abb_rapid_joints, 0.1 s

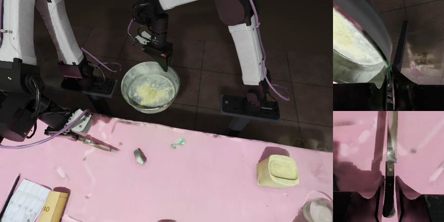R joints 3 78 43 -46 -27 -81, 228 -252 59, 11 46 -88, 99 -9 7, 17. L joints -114 122 91 -62 -13 -7, -113 -26 45, 23 -5 -97, -92 31 -24, 6. Camera 409 71 637, -48 -8 -87, -17 99 0
T_ROB_R: MoveAbsJ [3.4,78.0,42.9,-46.3,-27.0,-80.6], vmax, fine, tool0;
T_ROB_R: g_MoveTo 17.4;
T_ROB_L: MoveAbsJ [-114.3,122.4,91.4,-62.2,-13.3,-6.6], vmax, fine, tool0;
T_ROB_L: g_MoveTo 5.6;

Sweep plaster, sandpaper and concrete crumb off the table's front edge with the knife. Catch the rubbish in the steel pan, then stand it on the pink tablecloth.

T_ROB_R: g_MoveTo 0.0;
T_ROB_L: MoveAbsJ [-115.7,127.1,91.4,-57.8,-17.0,-8.2], vmax, fine, tool0;
T_ROB_L: g_MoveTo 0.0;
